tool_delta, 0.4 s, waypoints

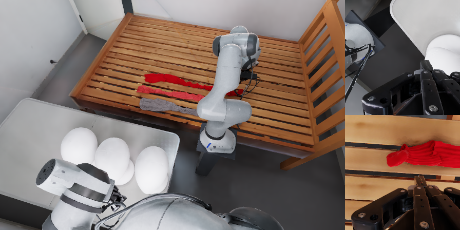R 561 1146 1005, 0 100 0, -98 0 19, 0. L -195 781 83, 37 93 -9, -53 28 80, 0. Camera 1290, 0 86 51, 100 0 0

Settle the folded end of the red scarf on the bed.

R534522537500500500499 L500500500500500500501
